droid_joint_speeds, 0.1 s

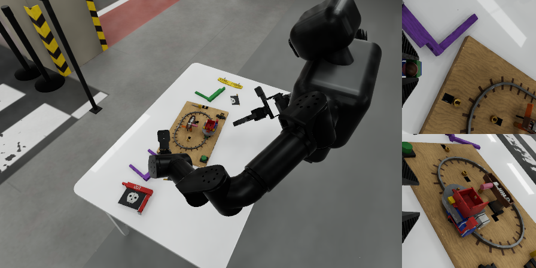R joints 23 -47 36 -128 -74 -3 -31, 313 -78 127, 71 39 -58, -6 -79 -61, 29. L joints -62 66 -90 -90 51 23 -23, 492 275 117, 35 -46 -82, -81 -59 -2, 19. Camera 49 745 1082, 31 -55 -78, -87 -50 0

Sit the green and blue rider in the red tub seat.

[-0.06, 0.00, 0.04, -0.01, 0.06, 0.08, -0.07, 0.70, -0.08, -0.07, 0.00, -0.10, -0.01, 0.13, 0.01, 1.00]
